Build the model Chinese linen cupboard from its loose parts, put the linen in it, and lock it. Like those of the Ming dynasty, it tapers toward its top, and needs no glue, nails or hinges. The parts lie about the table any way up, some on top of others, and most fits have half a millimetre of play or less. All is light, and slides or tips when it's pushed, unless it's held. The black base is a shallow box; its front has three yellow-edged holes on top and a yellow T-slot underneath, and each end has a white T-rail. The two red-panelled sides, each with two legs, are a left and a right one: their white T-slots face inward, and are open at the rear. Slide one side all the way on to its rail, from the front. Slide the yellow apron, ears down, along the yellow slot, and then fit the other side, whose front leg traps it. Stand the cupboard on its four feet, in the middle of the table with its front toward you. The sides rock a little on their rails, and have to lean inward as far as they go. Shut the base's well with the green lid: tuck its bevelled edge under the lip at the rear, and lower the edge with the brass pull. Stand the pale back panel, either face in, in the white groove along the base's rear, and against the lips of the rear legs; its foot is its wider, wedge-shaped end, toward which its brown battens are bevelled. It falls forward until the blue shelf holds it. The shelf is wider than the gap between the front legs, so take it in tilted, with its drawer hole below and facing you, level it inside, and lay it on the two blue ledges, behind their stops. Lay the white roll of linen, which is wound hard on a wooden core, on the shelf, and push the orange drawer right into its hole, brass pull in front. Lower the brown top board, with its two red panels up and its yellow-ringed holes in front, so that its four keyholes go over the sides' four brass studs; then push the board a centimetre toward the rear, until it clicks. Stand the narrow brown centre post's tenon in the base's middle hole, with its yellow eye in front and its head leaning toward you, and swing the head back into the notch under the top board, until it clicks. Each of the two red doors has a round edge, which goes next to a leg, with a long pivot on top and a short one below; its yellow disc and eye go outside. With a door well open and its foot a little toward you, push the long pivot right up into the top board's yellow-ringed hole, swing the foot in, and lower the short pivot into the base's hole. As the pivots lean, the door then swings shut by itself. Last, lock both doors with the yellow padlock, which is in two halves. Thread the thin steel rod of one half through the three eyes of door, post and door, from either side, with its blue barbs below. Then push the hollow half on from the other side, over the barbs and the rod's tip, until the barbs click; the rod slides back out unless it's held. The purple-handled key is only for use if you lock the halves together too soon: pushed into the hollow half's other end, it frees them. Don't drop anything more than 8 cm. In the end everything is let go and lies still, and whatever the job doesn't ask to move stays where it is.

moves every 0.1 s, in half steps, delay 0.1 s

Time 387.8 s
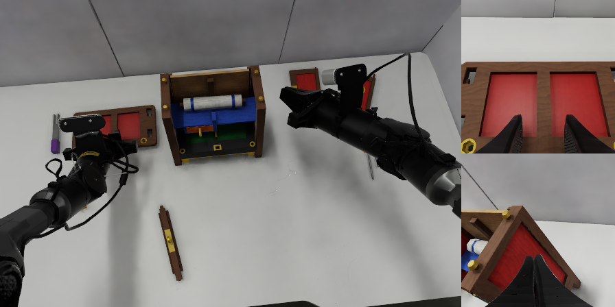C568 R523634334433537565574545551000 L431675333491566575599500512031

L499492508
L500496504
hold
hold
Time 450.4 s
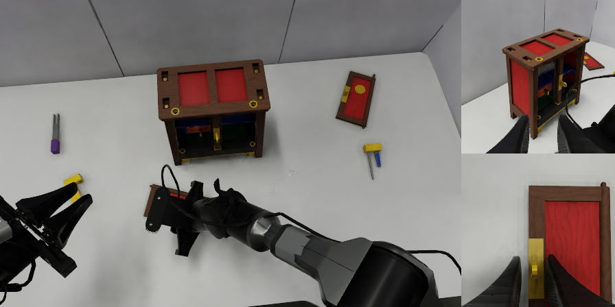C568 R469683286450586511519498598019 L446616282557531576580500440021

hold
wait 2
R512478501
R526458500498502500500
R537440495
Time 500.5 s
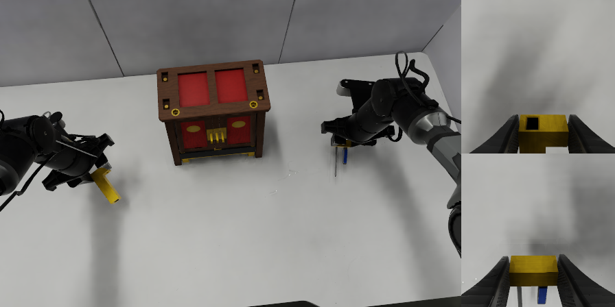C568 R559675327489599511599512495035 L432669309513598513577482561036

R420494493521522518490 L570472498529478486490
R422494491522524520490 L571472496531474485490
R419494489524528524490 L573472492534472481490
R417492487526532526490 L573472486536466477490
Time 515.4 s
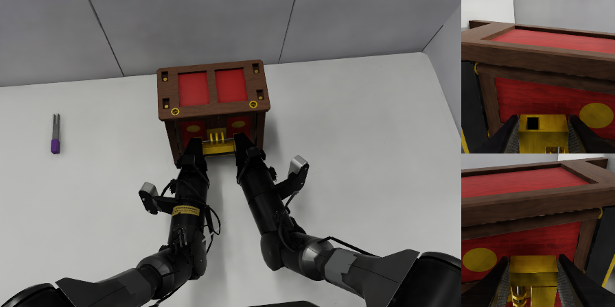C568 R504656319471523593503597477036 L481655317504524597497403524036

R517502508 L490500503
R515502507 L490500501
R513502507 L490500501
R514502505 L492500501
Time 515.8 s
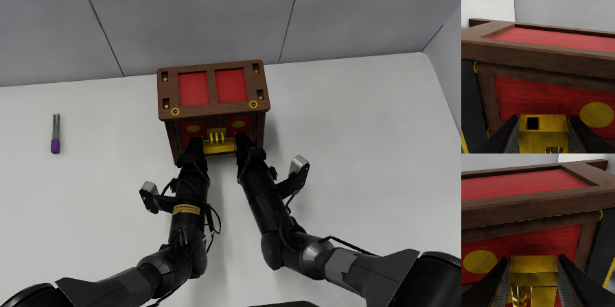C568 R504655319471523593503597477036 L481655317504524597497403524036

R512502505 L492500501
R512502505 L492500501
R512502505 L492500501
R502502500 L504500498500500500490
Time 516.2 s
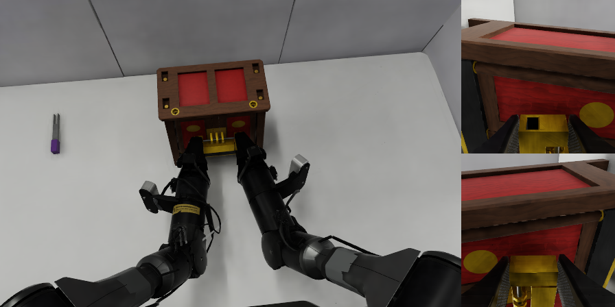C568 R504655319471522593503597477036 L481655317505524597497403524036

R496502498498500500490 L514498495500502500490
R490500495498498500490 L518498496500504500490
R483500492498496500490 L519498494
R485500493498496500516 L518498496500504500515
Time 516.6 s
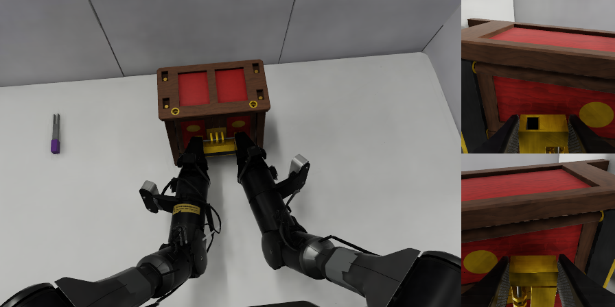C568 R504655319471522593503597478036 L482655317504524597497403524036

R485500493498496500516 L516498495500504500515
R485500493498496500513 L514498495500504500513
R477500488498494500500 L516498495
R469500485500490500500 L518498496
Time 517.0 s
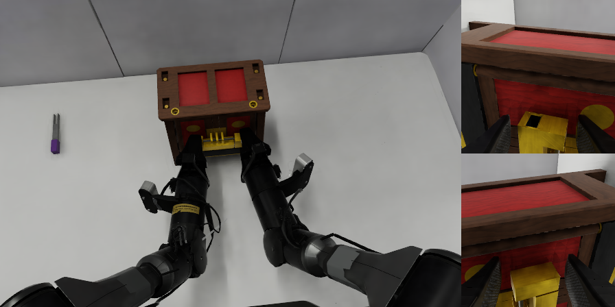C568 R506656320474523594502597477049 L481655317504524597497403524049

R473500488500492500500 L518498496
R477500490500492500500 L516496495
R493492467 L510488473502502496500
R511484447500498500500 L502478448
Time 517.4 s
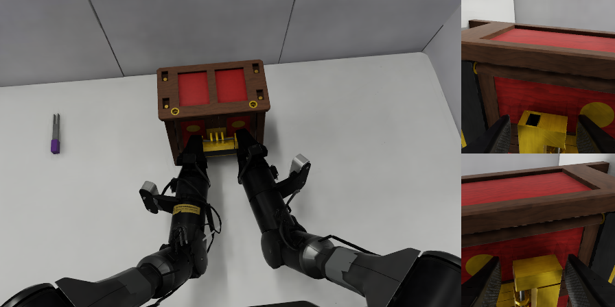C568 R504655319472522593502597477049 L482655317504524597497403524049

R531480438500496502500 L488478435502504496500
R547476442502494504500 L474480432502506496500
R558478453501488506500 L457484442503512494500
R562480459503482508500 L448484449504518494500
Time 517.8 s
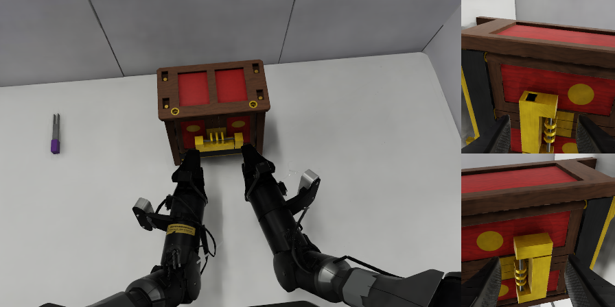C568 R507653310468523592503597476049 L481652308507524597497403524049

R546484478503486506500 L462488471504516494500
R542484480501484506500 L464490475504514494500
R540484481501484506500 L468488475504516494500
R542486480501484506500 L468490471504516496500
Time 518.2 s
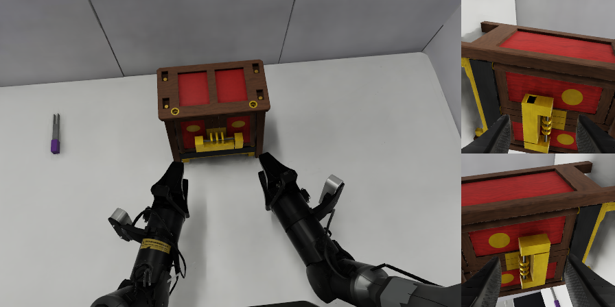C568 R516651305459522588503597477049 L474650301517523596496403524049

R527490484502490504500 L478492480502512496500
R523492486502492504500 L481494484502510498500
R523494488502494504500 L483496485500508498500
R525494488500494504500 L481500484500508498500
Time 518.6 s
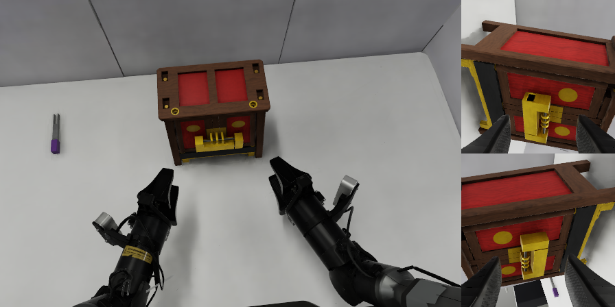C568 R520650303453522585503597477049 L470649298524522595497403524049

R523494490500494502500 L483500485500508498500
R521494492500494502500 L483500485500508498500
R521498490 L485498485500506498500
R521498490500494502500 L485500487500506498500
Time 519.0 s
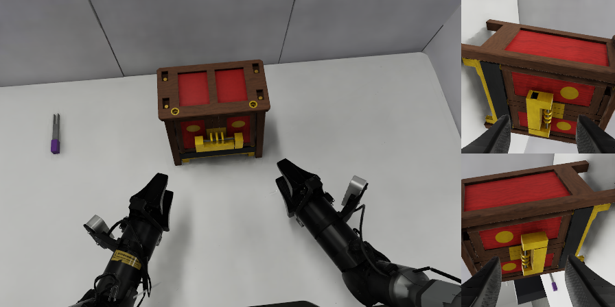C568 R523650301449521584503597477049 L467650295528523593497403525049

R517496491 L487500491
R510494495 L493498493
R506494497 L496498496
R508496497 L496498498
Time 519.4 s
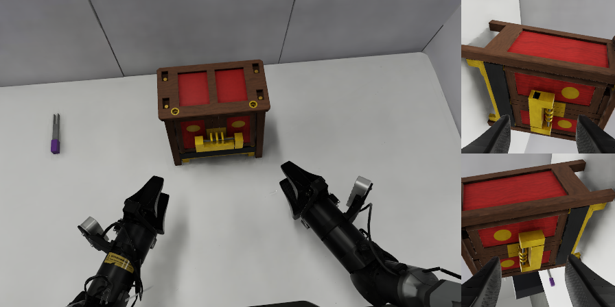C568 R524650300447522582504597477049 L466650294530523593498403525049

R508496499 L496498496
R508496499 L496498496
R504496498 L496498498
R502498498
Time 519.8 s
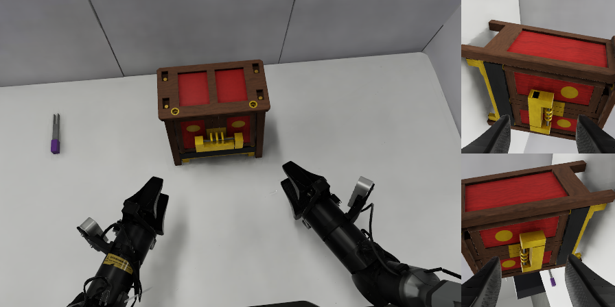C568 R525650300447521582503597477049 L466650294530523593497403525049

hold
hold
hold
hold
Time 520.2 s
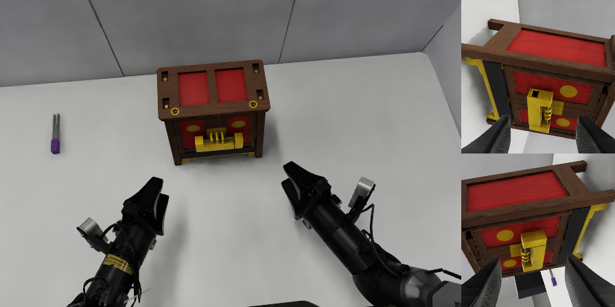C568 R525650300447521582503597477049 L466649294530523593497403525049

hold
hold
hold
hold
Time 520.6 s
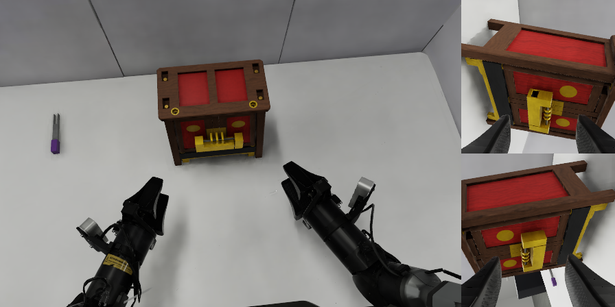C568 R525650300447521582503597477049 L466649294530523593497403525049

hold
hold
hold
hold
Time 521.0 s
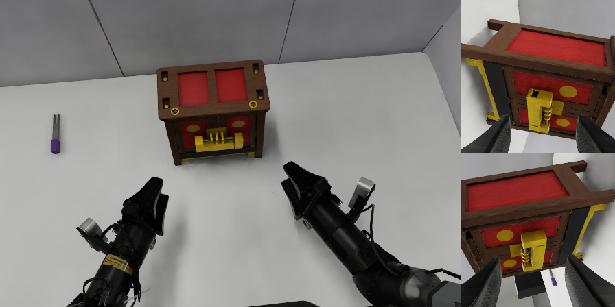C568 R525650300447521582503597477049 L466649294530523593497403525049

hold
hold
hold
hold
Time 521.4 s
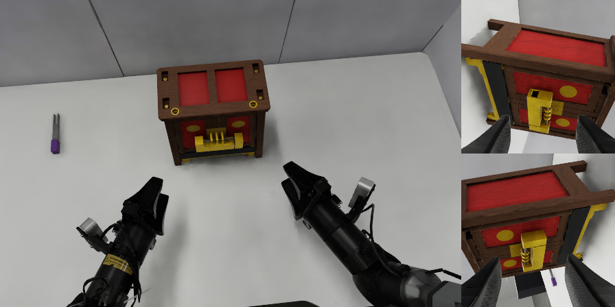C568 R525650300447521582503597477049 L466649294530523593497403525049

done
